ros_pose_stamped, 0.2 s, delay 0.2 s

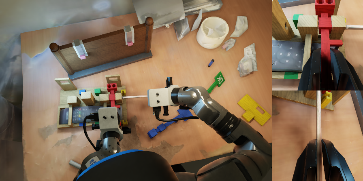R 267 -146 47, 48 51 -71, 88 -31 37, 6. L 264 -10 50, 77 -28 -57, -33 -94 1, 12. Camera 90 -14 687, 32 -14 -94, -40 -92 0
right_pose: {position: {x: 0.2669, y: -0.1456, z: 0.0470}, orientation: {x: -0.716, y: -0.585, z: -0.377, w: 0.049}}
right_gripper: {position: 0.0063}
left_pose: {position: {x: 0.2640, y: -0.0099, z: 0.0501}, orientation: {x: 0.875, y: -0.148, z: 0.454, w: 0.084}}
left_gripper: {position: 0.0118}

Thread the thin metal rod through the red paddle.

right_pose: {position: {x: 0.2676, y: -0.1425, z: 0.0492}, orientation: {x: -0.716, y: -0.587, z: -0.376, w: 0.045}}
right_gripper: {position: 0.0007}
left_pose: {position: {x: 0.2641, y: -0.0097, z: 0.0501}, orientation: {x: 0.875, y: -0.147, z: 0.454, w: 0.083}}
left_gripper: {position: 0.0000}
